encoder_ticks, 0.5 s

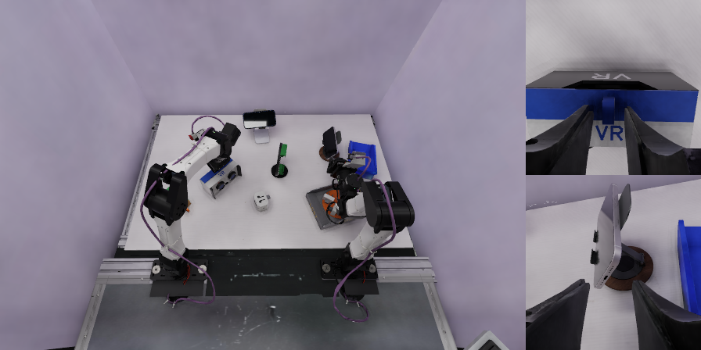R joints 1 99 20 79 3 10, 411 -304 113, 100 -4 0, -4 -98 -18, 39. L joints -25 110 90 -59 -32 -69, 383 195 106, 37 42 -83, 73 -68 -2, 26. Camera -173 11 951, 52 -1 -85, -1 -100 0
2055,3179,2276,2943,2077,2162,39,1764,3302,3072,1375,1681,1268,26

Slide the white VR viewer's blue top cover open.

2049,3206,2279,2953,2062,2156,38,1764,3302,3072,1375,1681,1268,26
